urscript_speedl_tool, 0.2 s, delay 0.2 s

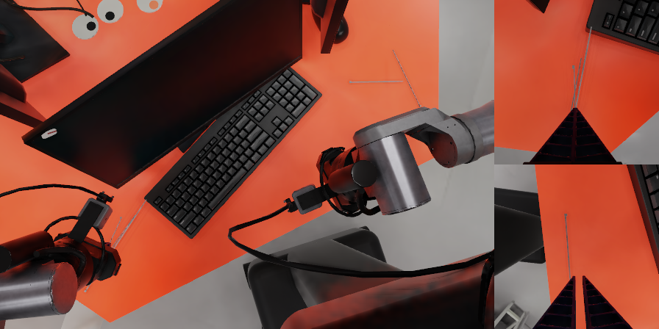R 160 807 43, -16 98 -8, -43 0 90, 12. L -285 799 -81, 7 98 16, 92 0 -39, 1. Camera 866, 0 99 10, 100 0 0

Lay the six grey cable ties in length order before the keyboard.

speedl(in_tool([-0.077, 0.060, -0.012, -0.02, -0.01, 0.10]), a=5) # right
rq_move(229) # right
speedl(in_tool([0.025, 0.049, 0.006, 0.05, 0.00, -0.25]), a=5) # left
rq_move(255) # left
